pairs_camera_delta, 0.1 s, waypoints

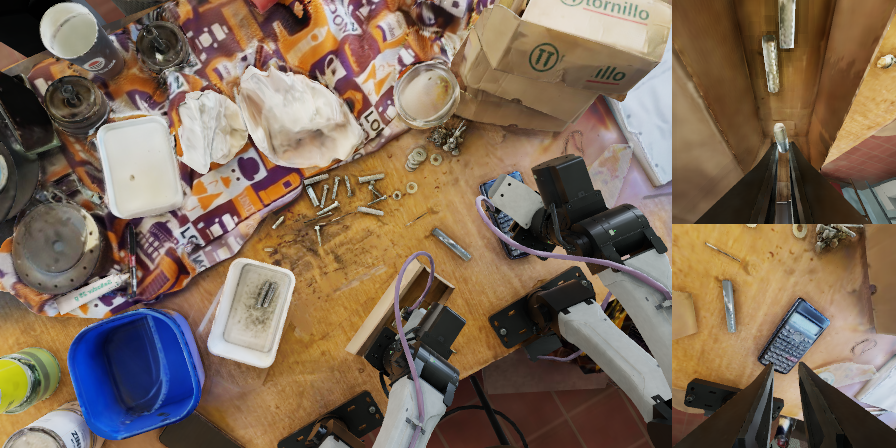R 320 -8 824, -5 -9 99, 55 -83 -5, 24. L 94 240 889, -13 15 98, 81 59 1, 10. Camera 948, 0 -4 -100

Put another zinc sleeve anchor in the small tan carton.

R: position x=+0 y=+0 z=+0 rotation rx=-0.2 ry=+0.4 rz=-0.7 grip=+1 | L: position x=+11 y=-10 z=+11 rotation rx=+2.9 ry=+2.4 rz=-1.1 grip=-10
